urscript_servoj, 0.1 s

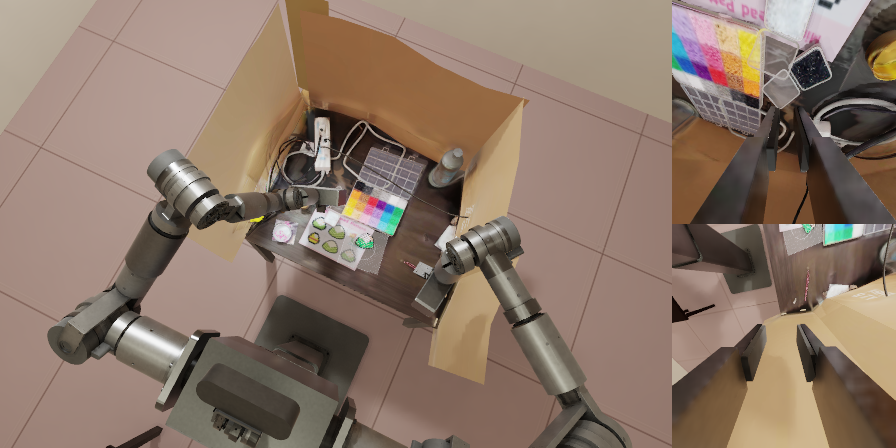R joints 52 82 -33 -77 142 92 -29, 375 -238 430, -3 -10 -99, 98 -18 -1, 25. L joints -40 107 79 -102 -53 0 15, 570 119 99, 43 -11 -90, -24 94 -24, 11. Camera 192 -77 1407, 22 10 -97, 42 -91 0
servoj([0.9012, 1.4256, -0.5786, -1.3359, 2.4720, 1.6110, -0.5131]) # right
rq_move(175) # right
servoj([-0.7011, 1.8744, 1.3799, -1.7790, -0.9267, 0.0023, 0.2609]) # left
rq_move(220) # left

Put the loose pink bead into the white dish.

servoj([0.9076, 1.4232, -0.5771, -1.3376, 2.4720, 1.6107, -0.5116]) # right
rq_move(171) # right
servoj([-0.6930, 1.8992, 1.4786, -1.7552, -0.9216, -0.1624, 0.5256]) # left
